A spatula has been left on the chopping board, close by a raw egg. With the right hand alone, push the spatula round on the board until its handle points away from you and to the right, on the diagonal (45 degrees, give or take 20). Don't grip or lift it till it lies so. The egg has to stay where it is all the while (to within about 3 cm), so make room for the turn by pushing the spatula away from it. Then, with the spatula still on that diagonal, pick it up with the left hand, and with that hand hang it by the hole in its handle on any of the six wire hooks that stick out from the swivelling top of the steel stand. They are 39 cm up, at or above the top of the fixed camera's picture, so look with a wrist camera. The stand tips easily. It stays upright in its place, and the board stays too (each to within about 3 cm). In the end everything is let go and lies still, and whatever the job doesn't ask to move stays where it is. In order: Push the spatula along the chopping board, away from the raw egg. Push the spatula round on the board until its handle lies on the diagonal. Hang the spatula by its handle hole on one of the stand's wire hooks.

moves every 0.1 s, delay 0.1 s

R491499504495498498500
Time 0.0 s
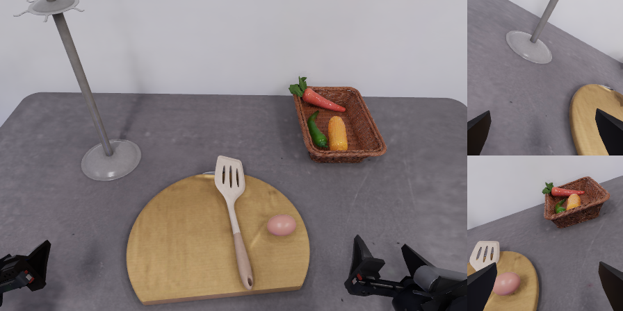C546 R558619318490518598594534503088 L416628319516530594588452500088

R482499507491497496500
R475493511488497494500
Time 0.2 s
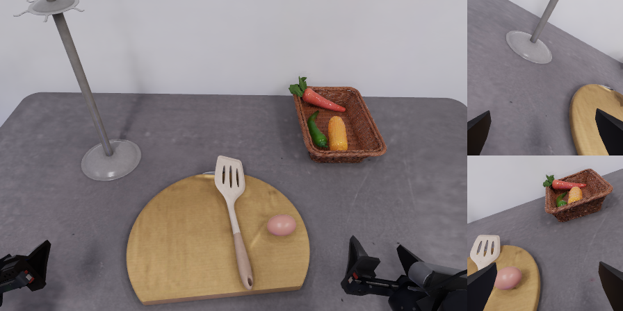C546 R555621319488524596594533504088 L416628319516530594588452500088

R474491513486497493500
R472492514485497493500
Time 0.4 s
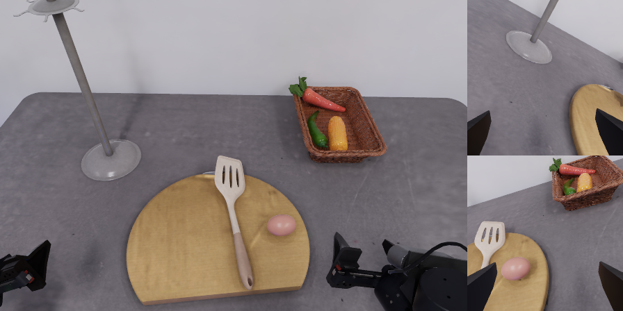C546 R549620321485534593595529505088 L416628319516530594588452500088

R471495513484497494500
R471496513483497493500
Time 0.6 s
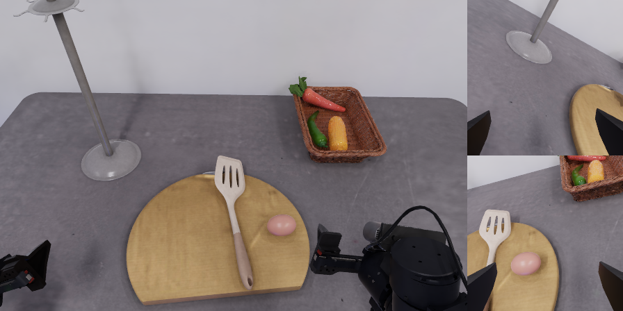C546 R543618324483544588597525506088 L416628319516530594588452500088

R471496513483497493500
R470497512483496493500
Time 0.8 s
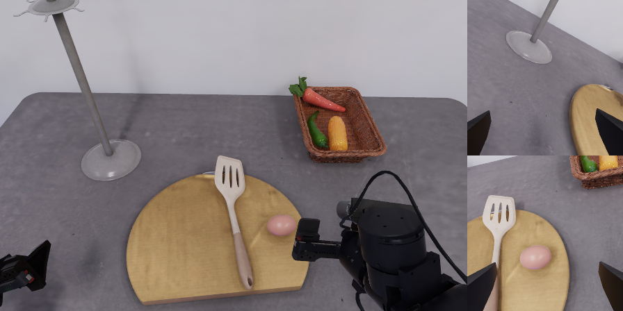C546 R537618327483555582597522506088 L416628319516530594588452500088

R470498511482496493500
R470498511482496493500
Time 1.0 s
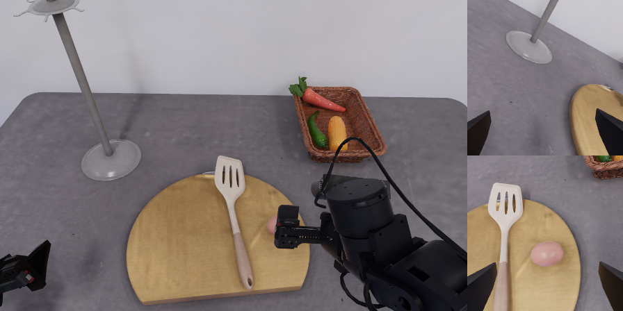C546 R530617329482565574598518507088 L416628319516530594588452500088

R470499510482496493500
R469499509481495493500
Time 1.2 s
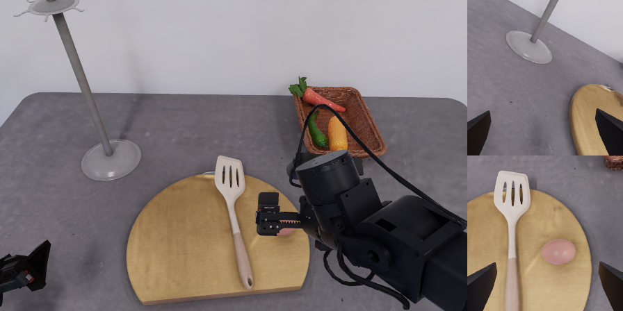C546 R524616332483573566599515509088 L416628319516530594588452500088

R469500509480495493500
R469500509480495492500
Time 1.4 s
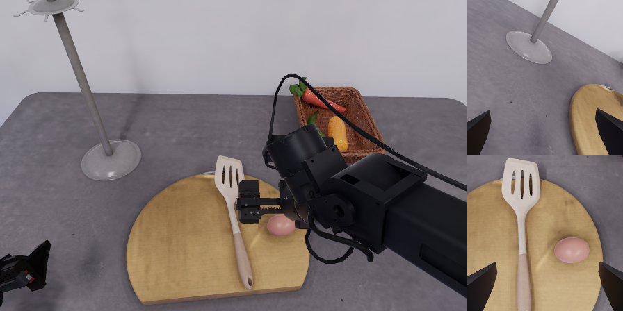C546 R518615335484581556599512511088 L416628319516530594588452500088

R472501507481495492500
R484502502487497495500
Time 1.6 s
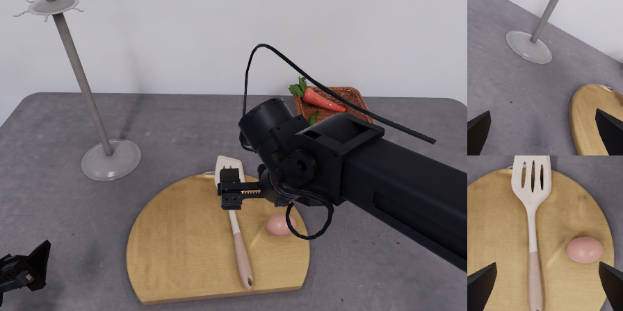C546 R512614338486588546599509513088 L416628319516530594588452500088

R487502501489497496500
R485500503490497496500
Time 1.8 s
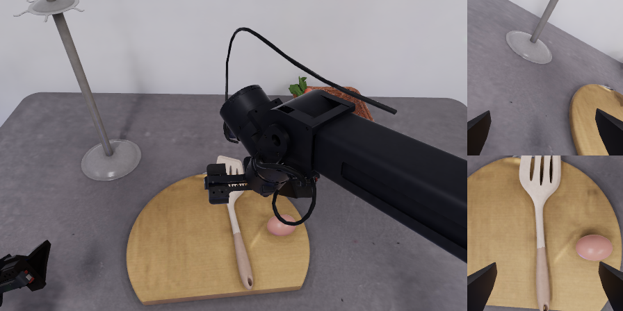C546 R508614338487592538599507515088 L416628319516530594588452500088

R485501504490497495500
R489502501491498495500
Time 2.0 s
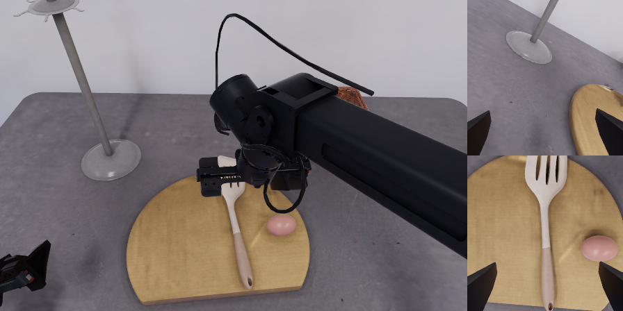C546 R505614340488594533599507516088 L416628319516530594588452500088

R494502500494499497500
R495502500495499497500
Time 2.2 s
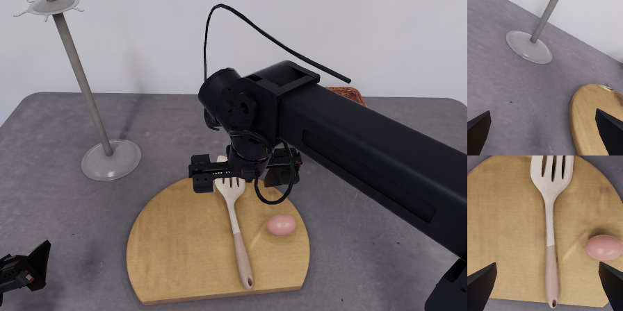C546 R503614340490595529598505517088 L416628319516530594588452500088

R494502501495498497500
R494503501494498497500
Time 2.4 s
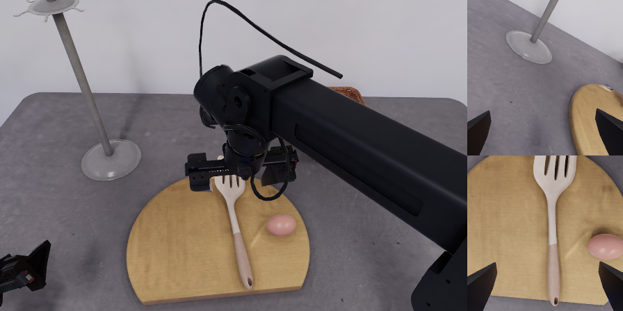C546 R501613341491596526598505517088 L416628319516530594588452500088

R494503500494498497500
R494502501495499497500
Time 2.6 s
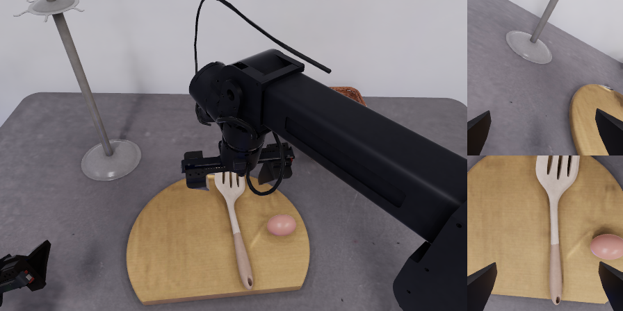C546 R500613342491597523598504518088 L416628319516530594588452500088

R496503500496499498500
R499503499497499498500
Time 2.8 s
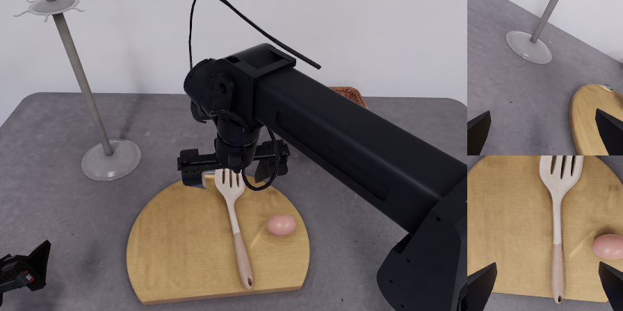C546 R499613342492597521598504518088 L416628319516530594588452500088

R500503499
R500503499
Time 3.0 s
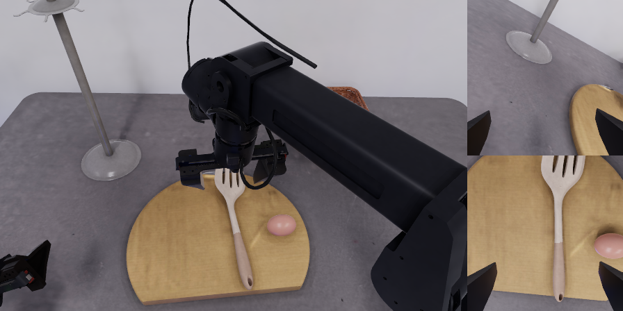C546 R498613342492598520598504519088 L416628319516530594588452500088

R501503500
R501503500
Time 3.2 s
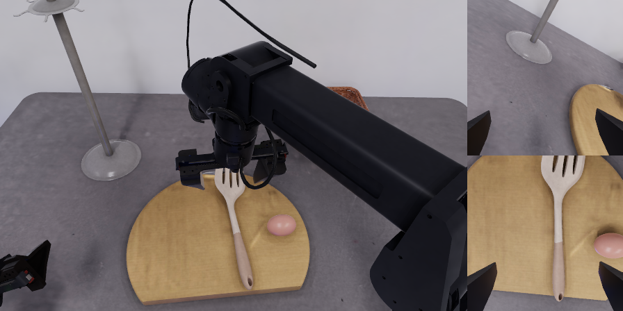C546 R498613342492598520598504519088 L416628319516530594588452500088

R500502500
hold
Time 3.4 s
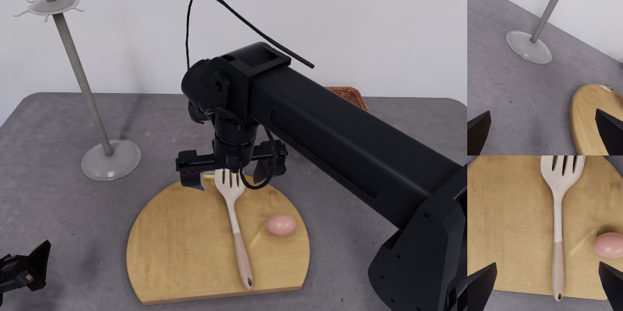C546 R498614342493598519598503519088 L416628319516530594588452500088

hold
hold
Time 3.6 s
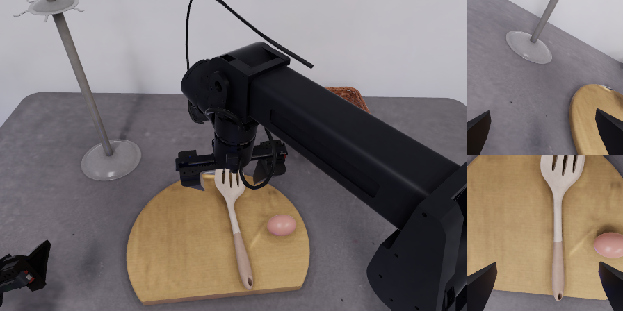C546 R498614342493598519598503519088 L416628319516530594588452500088

hold
R499513504499500500500
R497526508498500500500
R495536511497500500500
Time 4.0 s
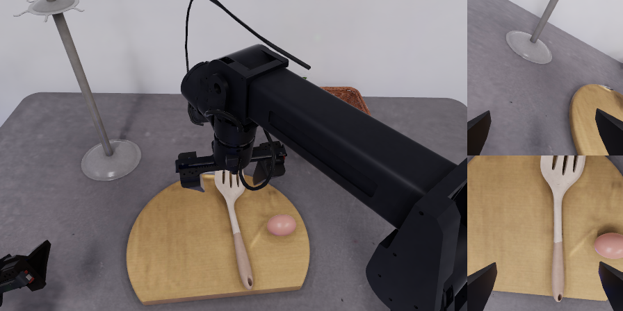C546 R498616342494598518598503519088 L416628319516530594588452500088

R494537513497500500500
R494532512
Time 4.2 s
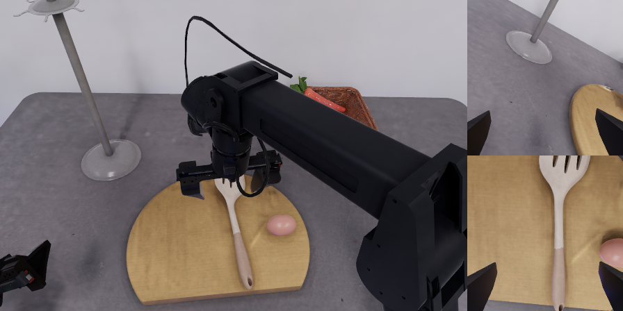C546 R497624344495599516598502519088 L416628319516530594588452500088

R494533511498500501500
R495534512497500501500
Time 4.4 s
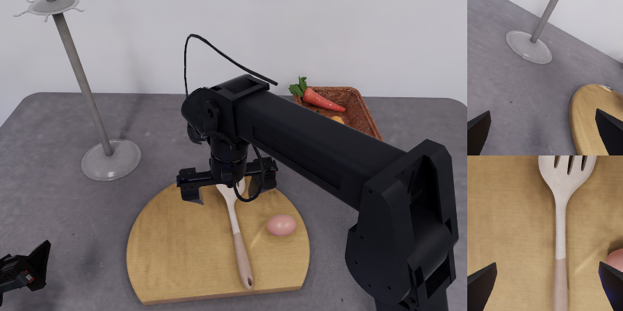C546 R497630346495599514598502519088 L416628319516530594588452500088

R495533512
R495533508498500500500
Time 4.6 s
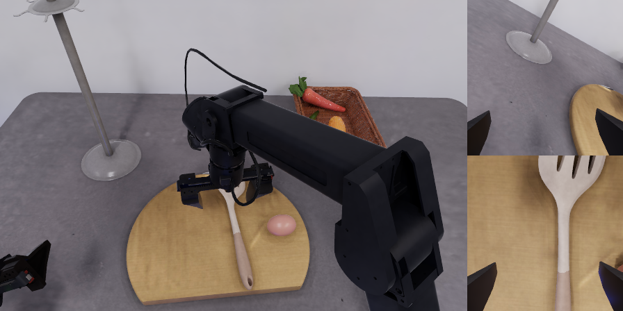C546 R496637348495599512598503519088 L416628319516530594588452500088

R495534506
R495533503
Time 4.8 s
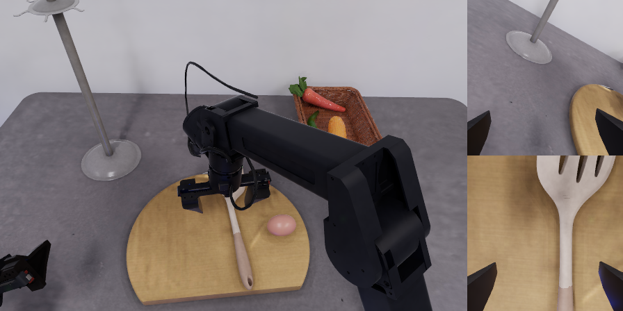C546 R495643349496599511598502519088 L416628319516530594588452500088

R496530501
R492517498
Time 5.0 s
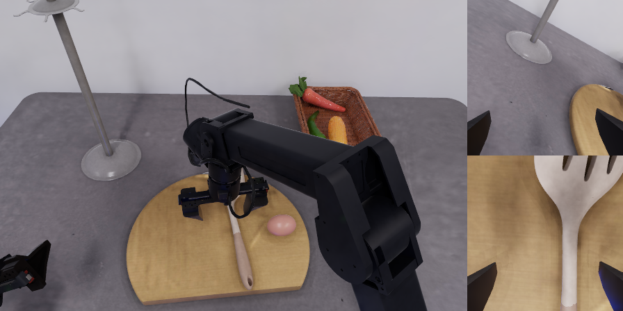C546 R495649350496599510598502519088 L416628319516530594588452500088

R489507496
R486501493
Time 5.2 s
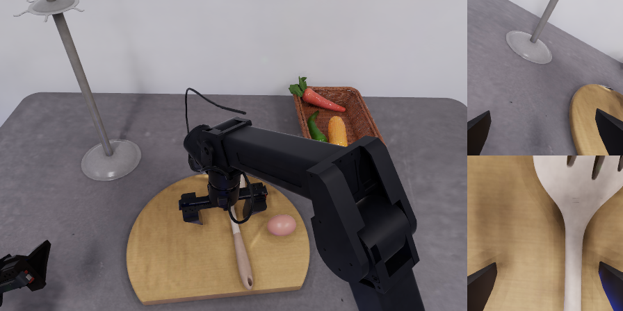C546 R494652349496599510598502520088 L416628319516530594588452500088

R485501492
R482500490
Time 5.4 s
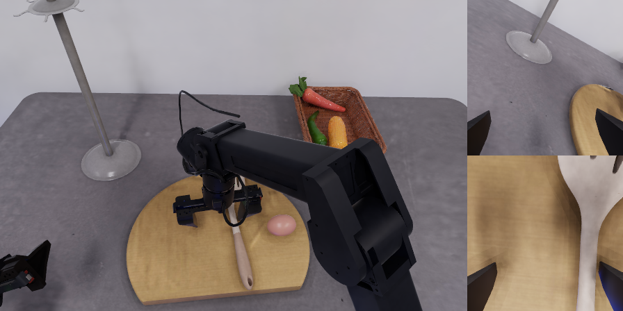C546 R491652348495599511598502520088 L416628319516530594588452500088

R478500487
R475501484
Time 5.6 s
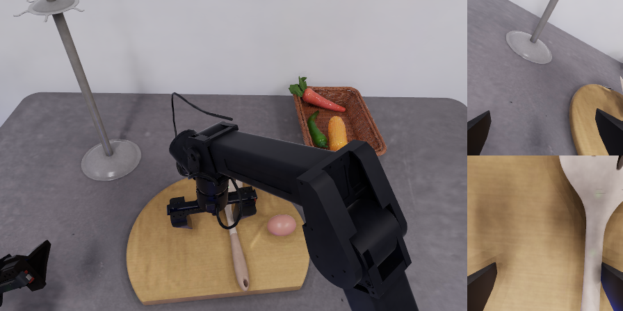C546 R488652347496599512598502520088 L416628319516530594588452500088

R475502484
R476502484
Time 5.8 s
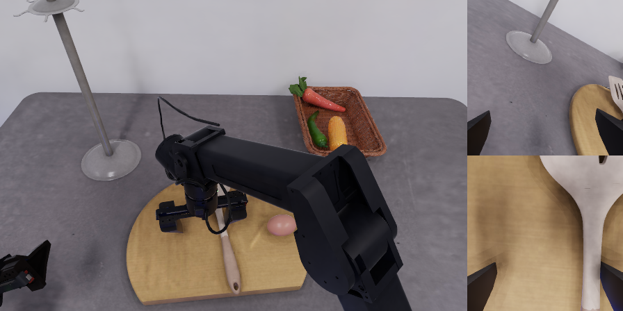C546 R484652344496599513598501520088 L416628319516530594588452500088

R475502483
R474501482
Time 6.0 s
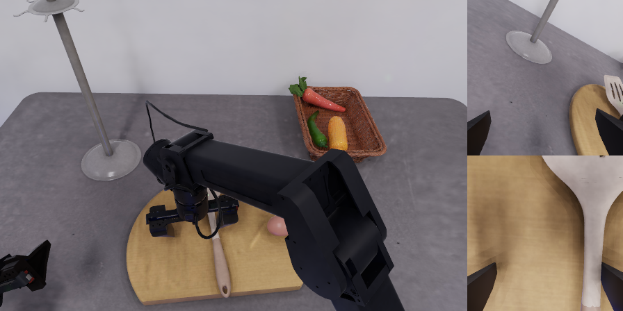C546 R480652342497599513598501520088 L416628319516530594588452500088

R475501483
R485501489
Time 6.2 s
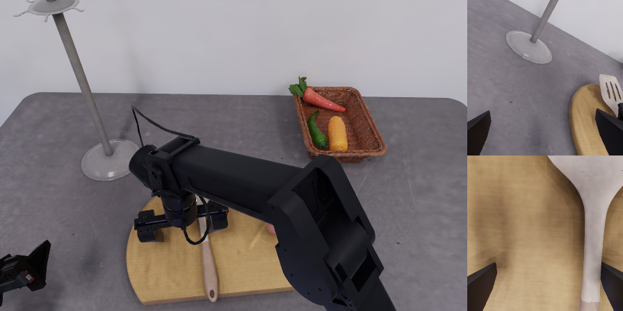C546 R475652339496599513598501520088 L416628319516530594588452500088

R487502490
R486502490
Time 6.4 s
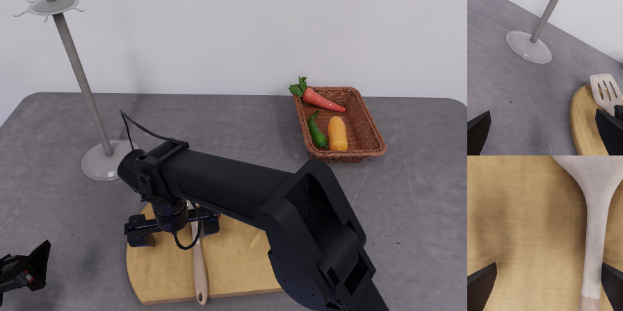C546 R472652337496599512598502520088 L416628319516530594588452500088

R486502490
R489501491
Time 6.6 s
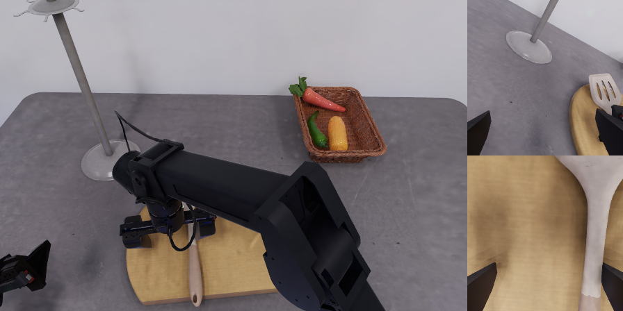C546 R469652336496599512598502520088 L416628319516530594588452500088

R492501494
R493501495
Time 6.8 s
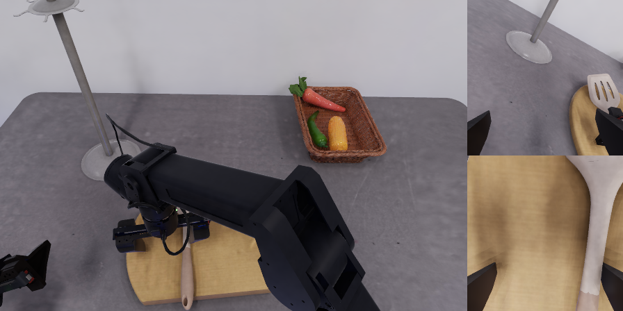C546 R467652334496599512598502520088 L416628319516530594588452500088

R492502494
R491502493
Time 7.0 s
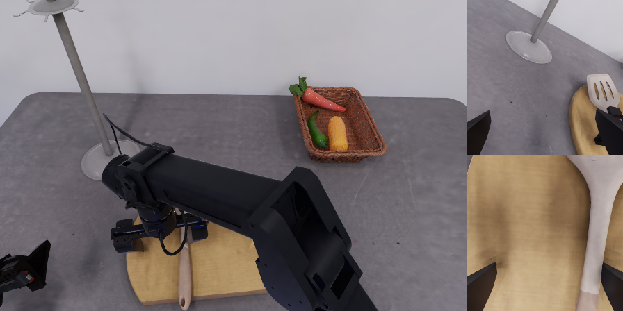C546 R466652334496599512598502520088 L416628319516530594588452500088

R492502494
R492501494
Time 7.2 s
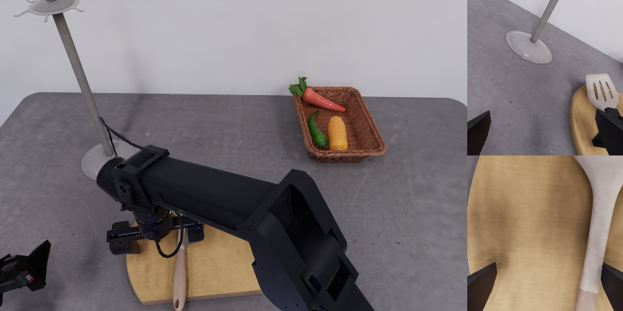C546 R465652333496599512598502520088 L416628319516530594588452500088

R495501495
R497502497
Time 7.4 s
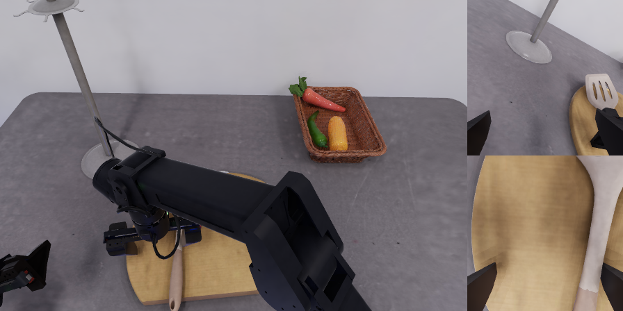C546 R464652332496599512598502520088 L416628319516530594588452500088

R499502498
R499502499
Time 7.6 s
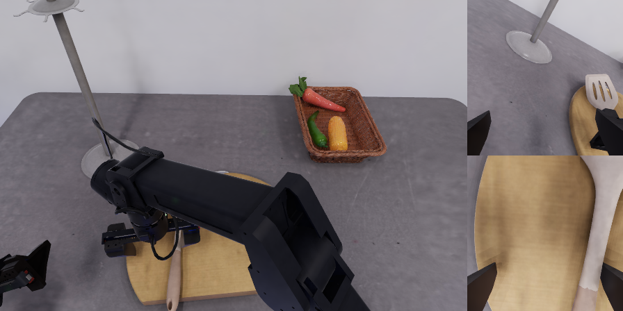C546 R464652332496599512598502520088 L416628319516530594588452500088

R499502499
R499502499
hold
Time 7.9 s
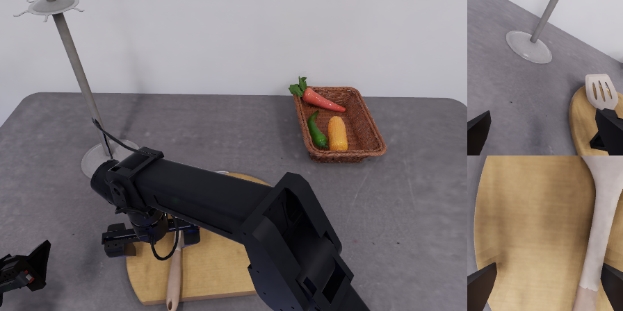C546 R464652332496599511598502520088 L416628319516530594588452500088

hold
hold
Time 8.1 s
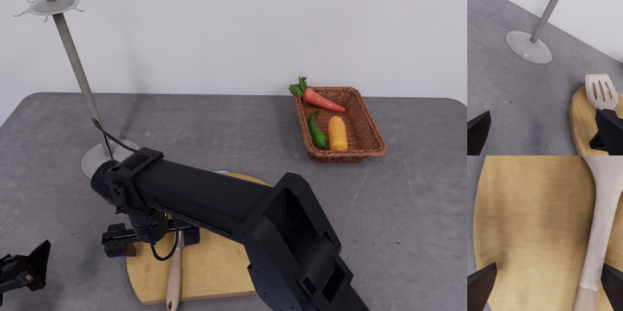C546 R463652332496599511598502519088 L416628319516530594588452500088

R497499499
R494497499
R506497489500500499500
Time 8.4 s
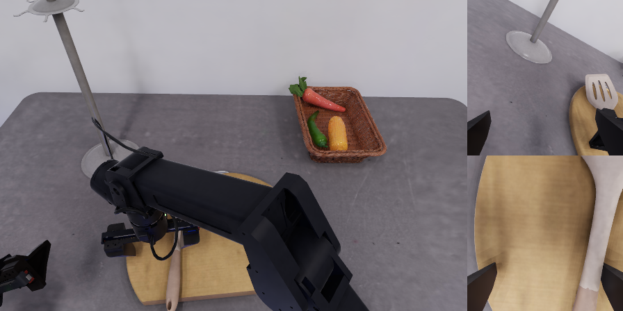C546 R463652332495599511598502519088 L416628319516530594588452500088

R519498479500500498500
R528497474500500497500
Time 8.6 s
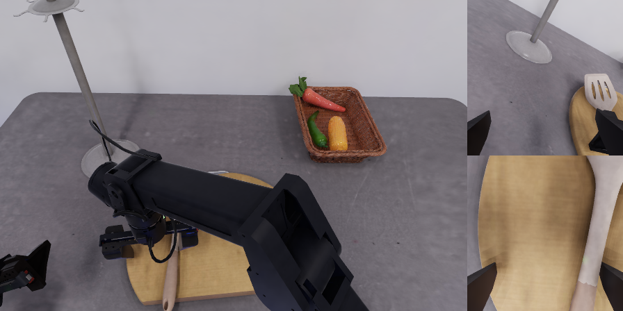C546 R464652329496599511598502519088 L416628319516530594588452500088

R528497475501500497500
R520496484502500498500
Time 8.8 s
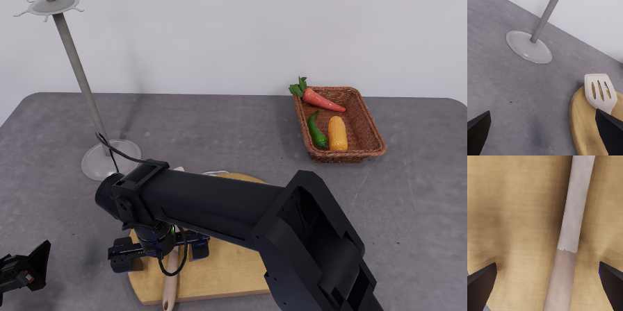C546 R470652323498600509598500519088 L416628319516530594588452500088

R522496485503499497500
R527496483503498497500
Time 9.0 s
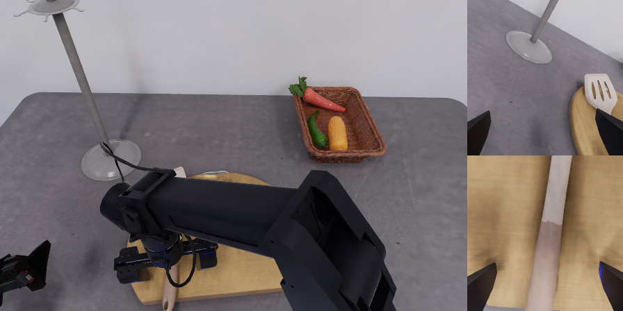C546 R473652319499600509598499520088 L416628319516530594588452500088

R521496489503499497500
R521497500503492499500
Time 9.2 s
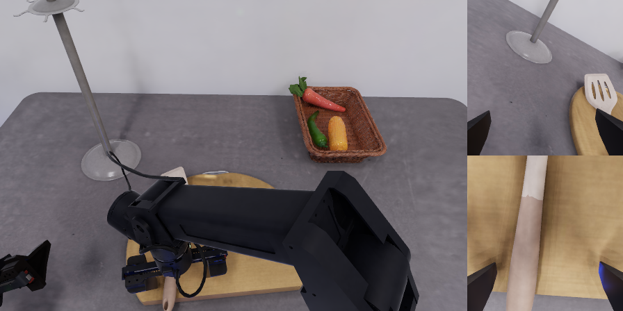C546 R478652315501600510598497521088 L416628319516530594588452500088

R527497508503486500500
R531497512502481499500
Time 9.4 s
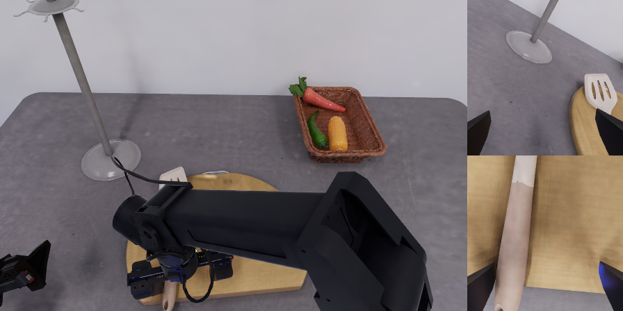C546 R481652315500599511597497526088 L416628319516530594588452500088

R528497514502479499500
R523497514501478500500
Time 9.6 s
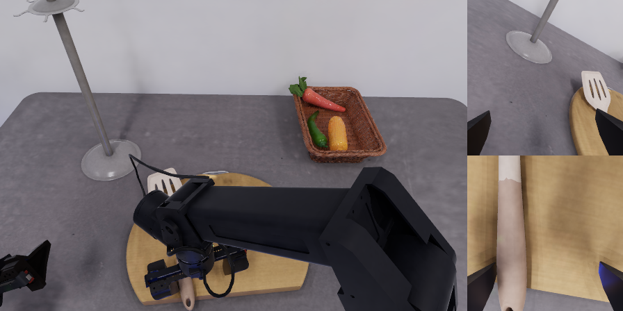C546 R487652317500599511593497536088 L416628319516530594588452500088

R522497515501477500500
R521498517501477500500
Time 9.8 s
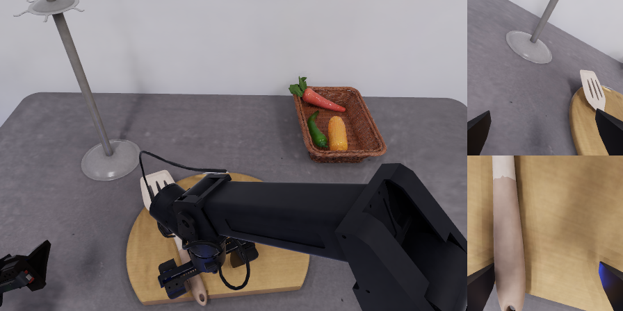C546 R491652319498599510588497548088 L416628319516530594588452500088

R519497518501476500500
R517497520502476500500
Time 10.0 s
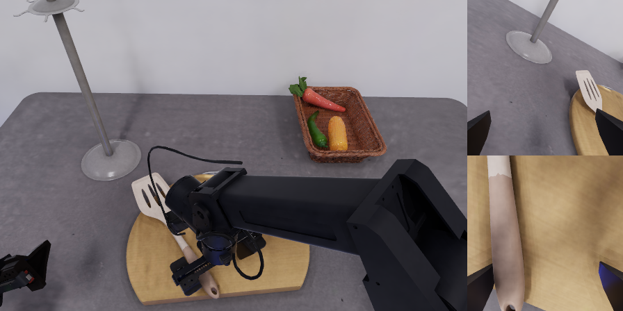C546 R495652322496599510581497559088 L416628319516530594588452500088

R516497521502476500500
R515497522501476500500
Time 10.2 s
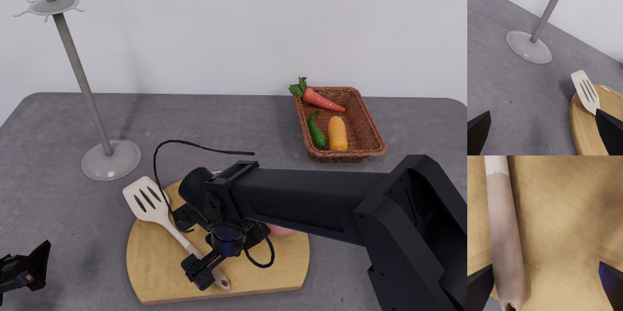C546 R498652326495599509572497570088 L416628319516530594588452500088

R513497524501477500500
R511499525500477500500
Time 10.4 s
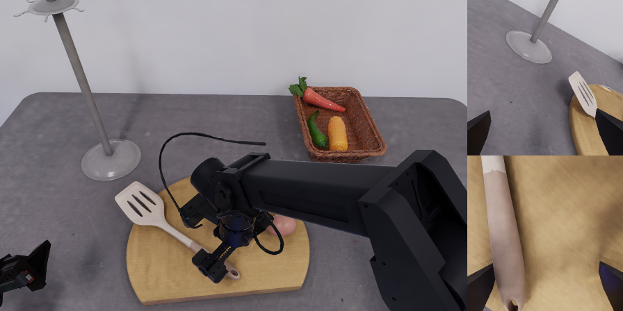C546 R501651330493599509562497579088 L416628319516530594588452500088

R511499525500478500500
R510499527500479500500
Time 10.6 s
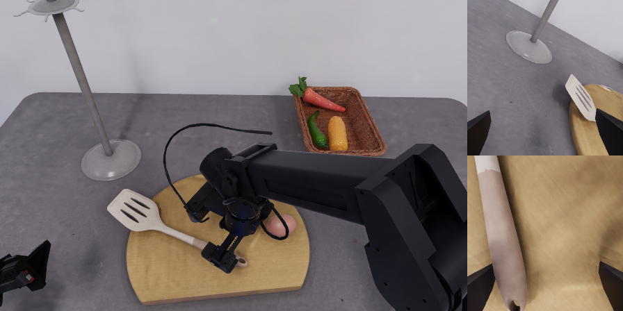C546 R503652336492599508551497586088 L416628319516530594588452500088

R508498529500480500500
R505499529500480500500
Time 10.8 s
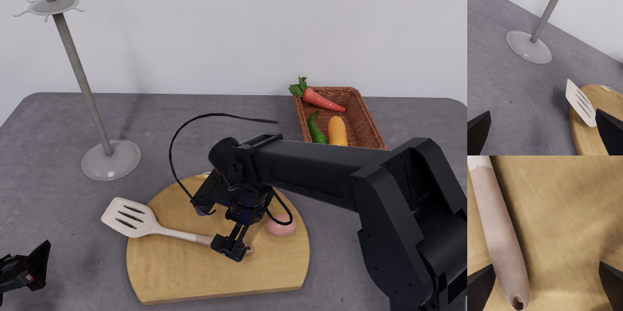C546 R504652342491599508541497591088 L416628319516530594588452500088

R502499528500480500500
R498499528499480500500
